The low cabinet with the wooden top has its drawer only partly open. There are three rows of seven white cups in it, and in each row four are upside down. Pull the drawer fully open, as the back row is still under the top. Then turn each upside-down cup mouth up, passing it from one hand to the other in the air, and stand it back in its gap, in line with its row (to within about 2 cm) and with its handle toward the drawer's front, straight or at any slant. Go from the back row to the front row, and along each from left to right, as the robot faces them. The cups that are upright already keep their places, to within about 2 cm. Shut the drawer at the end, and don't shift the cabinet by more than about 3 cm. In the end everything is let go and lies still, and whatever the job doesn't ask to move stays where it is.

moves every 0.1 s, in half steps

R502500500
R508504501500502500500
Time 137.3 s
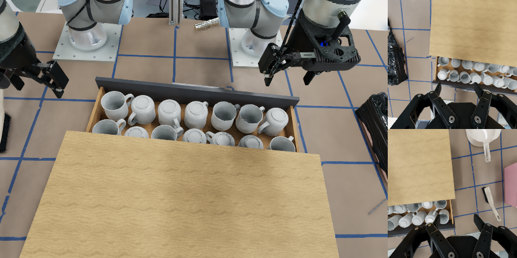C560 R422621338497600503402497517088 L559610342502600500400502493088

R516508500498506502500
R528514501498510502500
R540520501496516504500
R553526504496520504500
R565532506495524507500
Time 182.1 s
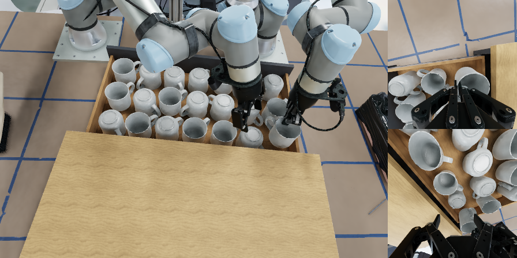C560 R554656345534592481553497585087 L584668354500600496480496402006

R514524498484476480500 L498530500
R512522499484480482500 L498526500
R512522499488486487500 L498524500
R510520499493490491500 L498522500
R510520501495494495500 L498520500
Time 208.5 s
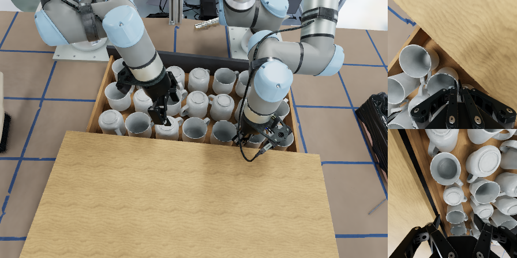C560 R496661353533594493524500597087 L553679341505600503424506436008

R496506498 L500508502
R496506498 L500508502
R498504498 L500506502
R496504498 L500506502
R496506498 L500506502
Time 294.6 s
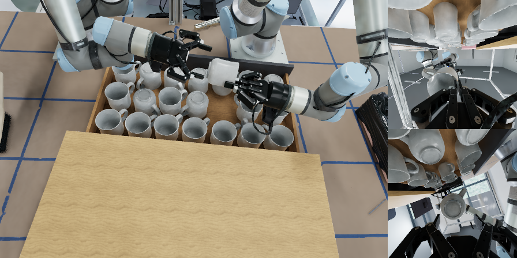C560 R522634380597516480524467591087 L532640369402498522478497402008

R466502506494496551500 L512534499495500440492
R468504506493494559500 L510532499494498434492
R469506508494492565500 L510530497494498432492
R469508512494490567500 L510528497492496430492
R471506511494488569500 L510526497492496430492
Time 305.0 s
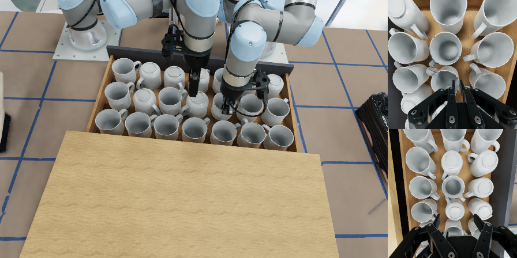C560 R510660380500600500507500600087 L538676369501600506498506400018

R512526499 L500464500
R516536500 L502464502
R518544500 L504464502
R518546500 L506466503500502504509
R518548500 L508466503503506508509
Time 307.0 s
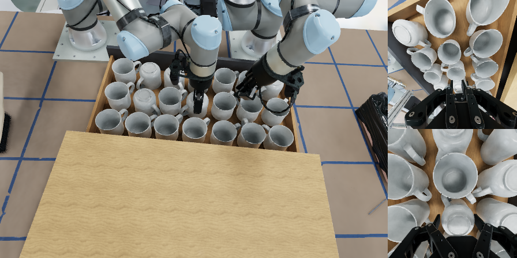C560 R515683379500600500507500600087 L545656374465592519467507406027

R498504502500500500460 L515468508501518530500
R498502502500500500460 L515468508500518530500
R498500502500500500460 L511466505500518530500
R500498502 L508466501500518532500
R500486502500500500460 L502466496498518532500
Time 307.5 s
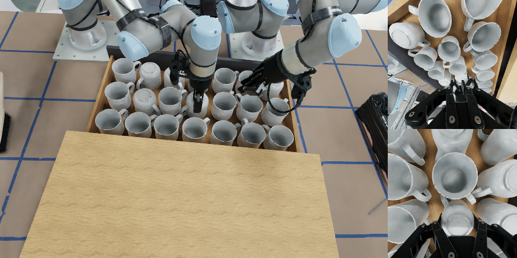C560 R515683379500600500507500600073 L547652375454586523458502409027

R500474500500500500460 L495468493498518532500
R500462500500500500460 L488470487498516532500
R502452500 L482474484498516532500
R502448500 L478478482498516532500
R502448500 L476480481496516533500
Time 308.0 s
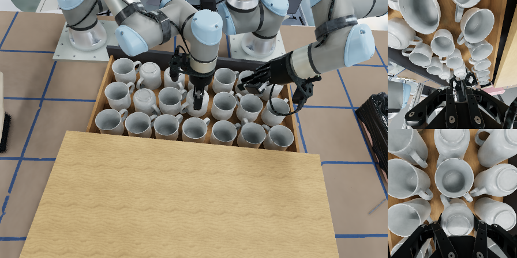C560 R515679380500600500507500600073 L545647373442576527450492414027

R502446500 L473482479496516533500
R502446500 L473484477496514533500
R500446500 L473486477494514533500
R500446500 L473488477494514533500
R500446500 L473488477494514533500
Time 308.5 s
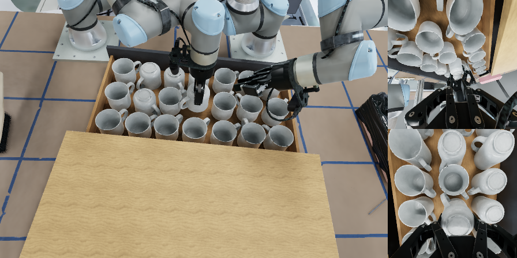C560 R515672380500600500507500600073 L542644371432567530446482418027

R502446500 L471488477494512533500
R502446498 L471488479494512533500
R502446498 L470488481494512533500
R500446500 L470488481492510533500
R498448500500502496490 L468488486492510533500
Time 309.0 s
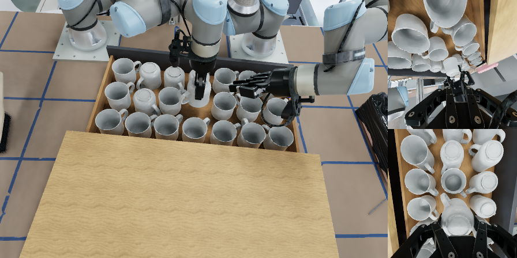C560 R515664380500600500507500600073 L537642367423555533445468423027

R494448499497504492490 L466488488492510533500
R492450499494510483490 L467490490492510533500
R488452497491514475490 L465490494492510533500
R484454498490520465490 L466490498490508535500
R484456498489524459490 L466490500489508540500
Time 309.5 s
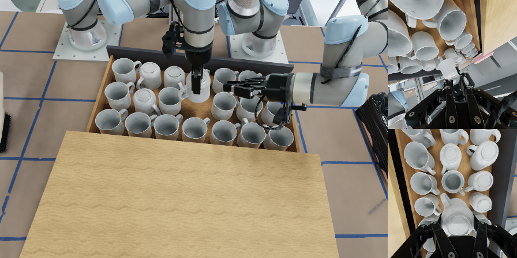C560 R514657379507600497511502599073 L532641366417543535447457427027

R486464498490522463490 L472492501490506533500
R486468498492522463490 L474494503490506533500
R488472499492520463490 L476494503490506531500
R488472499492520463490 L478494505490506531500
R488474499491520461490 L478494505490504531500
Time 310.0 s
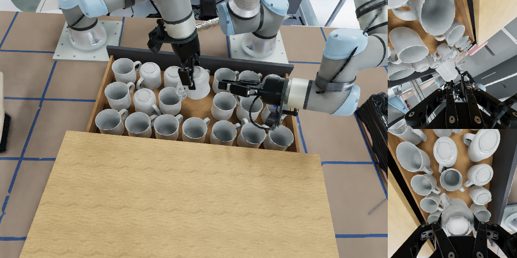C560 R512652379528595490524503597073 L528639367411529536454443432027

R490474499493520461490 L480494504490504533500
R490476499493520459490 L482496504490504533500
R490478499495520458490 L484496504490502533500
R492478499495520458490 L484496504490502533500
R492480499497520458490 L486496504488502534500
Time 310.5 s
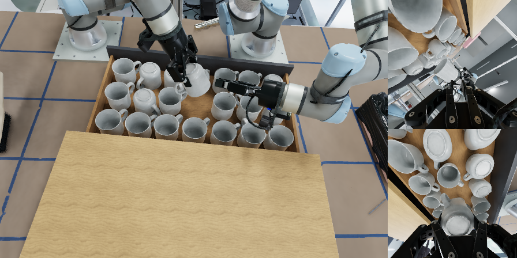C560 R510649379545588484534500594073 L526638368408516536463433436027

R494480499497518458490 L486496502488500534500
R494482499499518458490 L488498501488500534500
R494482499499518458490 L488498501488500534500
R494484499499518456490 L490498501490500533500
R494484501499516456490 L490498503490498533500
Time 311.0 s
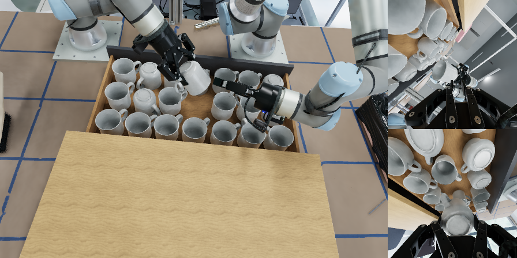C560 R509647379562575477543492590073 L524638368407501536477423441027

R496486500501516456490 L490498503490498535500
R496486500501514456490 L490498503488496536500
R496488500503514455490 L490498501488496534500
R496488500503514455490 L492498501490496531500
R496488500503512455490 L492498501491496525500
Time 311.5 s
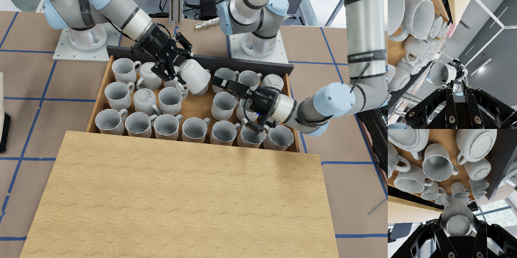C560 R509645378576559472547481586073 L522637369407486534492417445027

R496490500503512457490 L492498501494498519500
R496492500504508467490 L494498501495498513500
R496492500504508467490 L492500503499500508500
R496492500504506467490 L492500503
R498494500503506473490 L494500503
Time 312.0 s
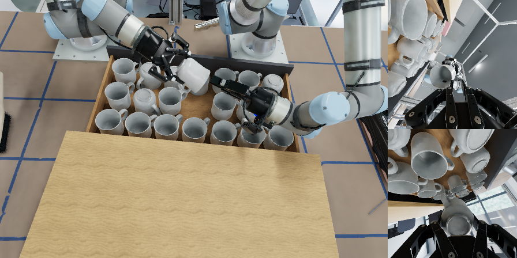C560 R508643378584544469546470584073 L521636369408481534498415447027

R498492502504506469490 L494500503
R498492502504506467490 L494500503
R498494502505504471490 L494500501
R496494500505504471490 L494502501
R496494500504504469490 L494502501
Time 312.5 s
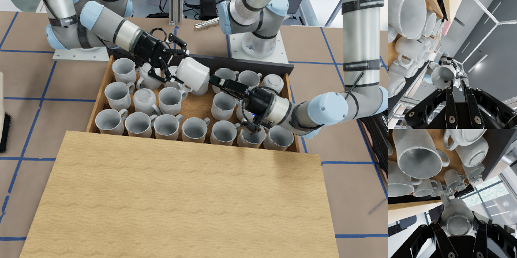C560 R508642378589531467543462582073 L521636369408480534499415447027

R496494500503504475490 L496502500
R496494500503502477490
R496494502502502482490
R496494500502502486490
R498496500501500492490
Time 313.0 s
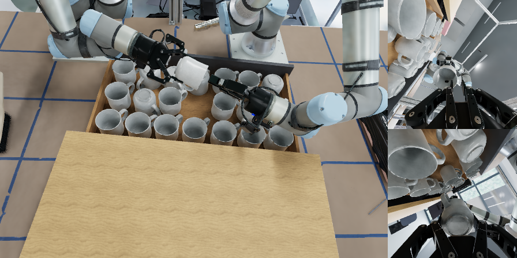C560 R507641378592521466540456580073 L520636369408480534499415447027

hold
hold
hold
hold
hold
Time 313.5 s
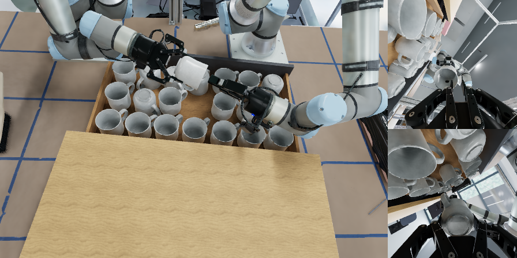C560 R507641378592520467539455580073 L520637369408480534499415447027

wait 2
L490498501498500498500
L478494505498502498500
L469492508
L461490511
L457490513
L455490515
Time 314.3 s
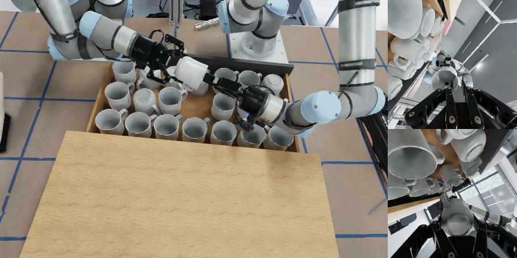C560 R507641378592520467539455580073 L516636370408481535498415447027

L457490515
L461490515
L465492514
L475494511
L483496508
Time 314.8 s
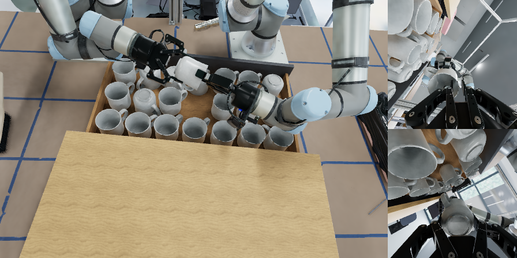C560 R507641378592520466539455580073 L510635372408481535498415447027

L489496505
L494496503
L496498502500500500474
L498498502500500500474
L500500500500500500474
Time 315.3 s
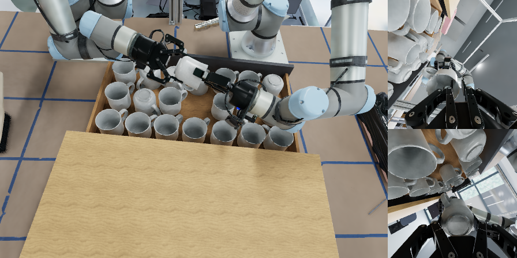C560 R507641378592520467539455581073 L509634373408481535498415447027

hold
L502500500500500500486
L502500498500500500491
R500500500502500500515 L502500498500500500491
R500500500502500500515 L502500498500500500491
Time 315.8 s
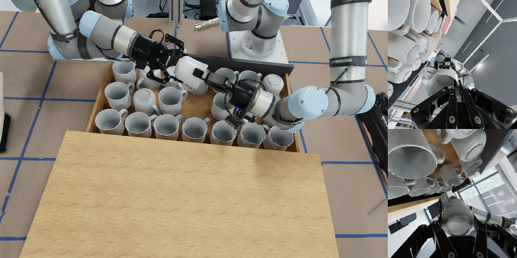C560 R507641378592520466539455581073 L509634373408481535498415447009

R488498503502500500515 L507502495
R479496509500500500515 L515504492
R467494512500500500514 L517512492500500496491
R461492513 L515520494501502494492
R457492513500500502500 L513526494503502490492
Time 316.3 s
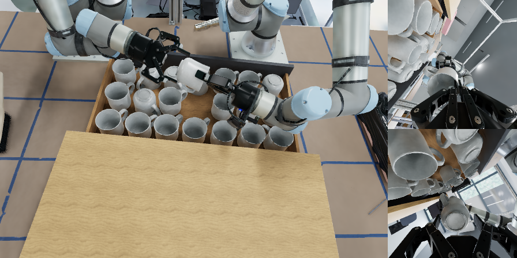C560 R504640380592520467539455580087 L511635372408482535497415448009

R457492513502500514500 L510530497507502477492
R459494513503500524500 L506532497512502464492
R461496511507498539500 L504534498515502452492
R461500511508498551500 L502534498518502444492
R463504512511496559500 L502534498519500437492
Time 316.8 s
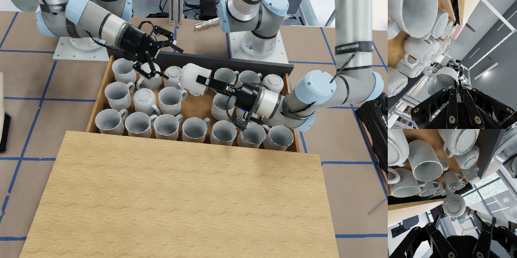C560 R498639381589533467545458579087 L512640372407498536480420443008

R463506514512494565500 L502534498519496435492
R465504514512494569500 L502532498519494435492
R465504514514492571500 L502530498519492435492
R467502514515492573500 L502528498519490435492
R469500514514490571500 L502526498518486433492
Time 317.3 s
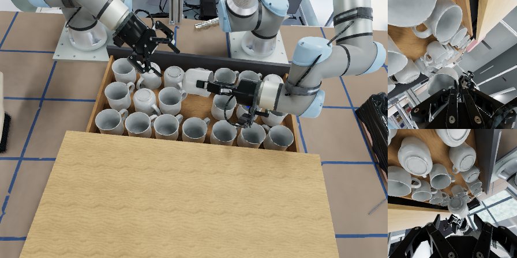C560 R494640382573563473555470578087 L512645371410526535457437435008

R471500511516490571500 L500524498518484433492
R473500509516490569500 L500522498516482434492
R472500505516488569500 L500522498517480436492
R474500505516488567500 L502520498515478436492
R476500503518488566500 L502518498513476436492
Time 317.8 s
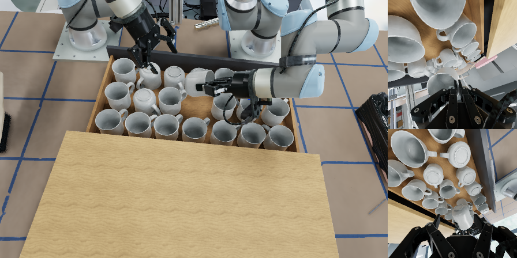C560 R490641383547587483559483579087 L513649371421553531445461426008

R478500503518488566500 L502518500513474436492
R480500502518488566500 L502516500511472436492
R482500500520488566500 L502514500509470439492
R482500500519488560500 L502514498507468439492
R484500500517490556500 L502512498505466439492
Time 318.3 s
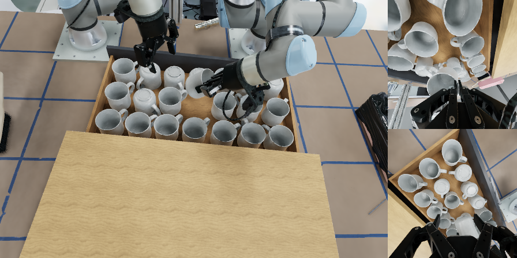C560 R487641384519598494558494581087 L513651371436573525447482418008

R486498500513492543500 L502512498503466439492
R488498499509494529500 L504512498501464439492
R488498499506496517500 L504512498499462442492
R490500499503498510500 L504510498497462444492
R492500499 L502506496495470456492
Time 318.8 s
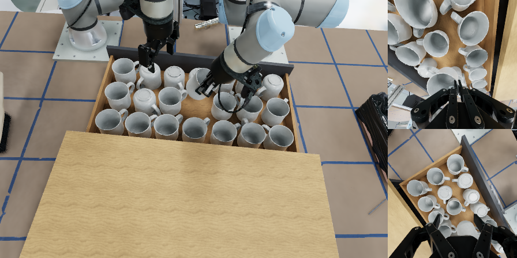C560 R485641384501600500556499583087 L514653370461590516461499408008

R494500499 L502504498495470458492
R494500497 L502504496493470459492
R494500497 L502504498494476466492
R494500497 L502504498492474463492
R492500497 L502506498491472461492
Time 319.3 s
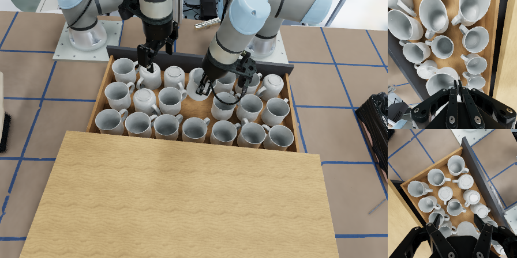C560 R484641384500600500556500583087 L515654370478597509475503403008

R494500499 L500506498492474467492
R492500499 L500506498490474467492
R492502501 L500506498490474467492
R492500501 L500506498491478473492
R492500501 L500506498493484479492
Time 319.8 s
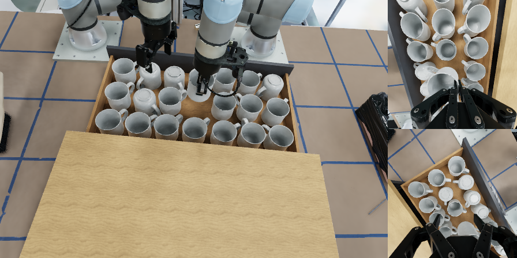C560 R483641384500600500556500583087 L515655370495600502489502401008

R492500499 L500506498494488485492
R494500499 L500504498497492490492
R494500499 L500504498497496494492
R496500500
hold
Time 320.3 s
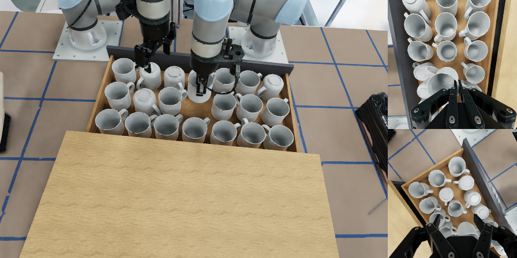C560 R483641384500600500556500583087 L515655370500600501493501400008

hold
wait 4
R496510496 L498512502508500499492
R491522495 L498524504514500498492
R487532493 L498534504514500498492
R483538494 L498540502512500499492
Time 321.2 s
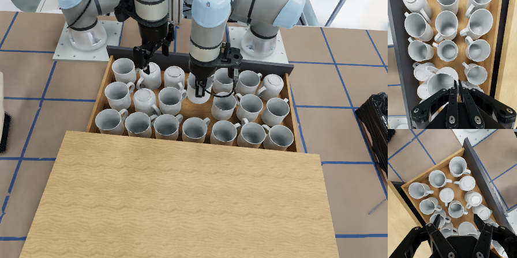C560 R481643384500600500556500583087 L515658370501600504493504400008

R481542494 L500542500506500499492
R481542494 L500544500
R481542494 L500544500
R483540494 L500542502
R483536494 L500540502
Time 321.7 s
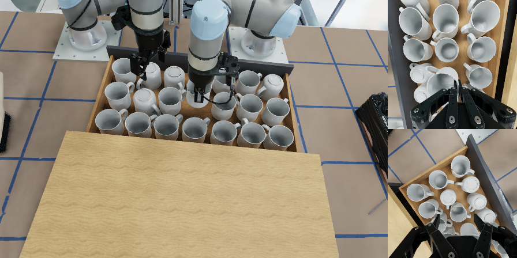C560 R479649383500600500556500583087 L515664370501600506493506400008

R485534496 L500538502
R485532496 L500534500
R487530495 L500532500
R489528495 L500530500
R490526497 L502528502
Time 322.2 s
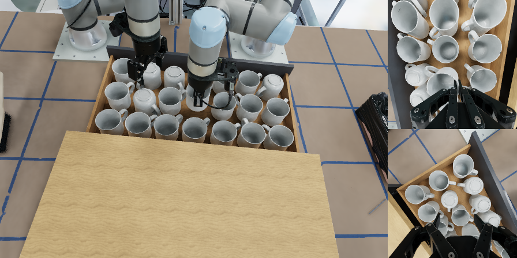C560 R476653382500600500556500583087 L514669370501600506493506400008

R490524497 L502526502
R492524497 L502524502
R492522497 L502522500
R492520497 L502520500
R494518497 L500518500
